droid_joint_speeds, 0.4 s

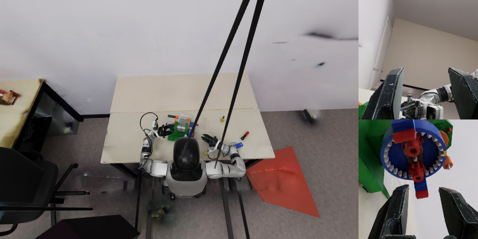R joints -11 -58 23 15 -51 -56 -36, 263 -126 97, 53 85 3, 14 -12 98, 29. L joints -23 35 1 2 -68 21 -77, 257 81 232, 4 -86 51, -97 9 23, 42. Camera -179 24 1119, 49 2 -87, 1 -100 -1

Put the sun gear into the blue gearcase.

[0.18, -0.01, 0.03, -0.02, 0.87, 0.18, 0.41, 0.64, 0.00, 0.00, 0.00, 0.00, 0.00, 0.00, 0.00, 0.48]
